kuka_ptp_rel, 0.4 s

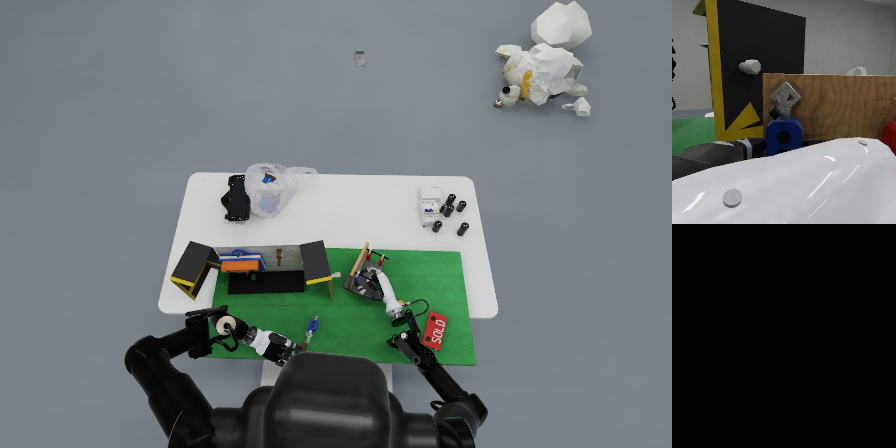R joints 14 -17 45 72 -67 -18 12, 451 -85 129, 35 92 17, 94 -35 2, 27, tips -56 113 185, -63 165 203, -63 120 151, -83 124 141, -103 129 132. L joints -46 35 5 -75 -23 -29 37, 221 81 120, -5 -97 24, -1 -24 -97, 29, tips 36 113 188, 38 179 198, 43 126 147, 64 131 139, 85 135 132. Camera 34 -18 1286, 47 1 -88, 4 -100 1

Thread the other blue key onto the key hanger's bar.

R: PTP_REL {A1 -2.21, A2 -3.50, A3 0.99, A4 3.45, A5 0.97, A6 0.71, A7 0.19}
R: GRIP(0.0)
L: GRIP(0.0)
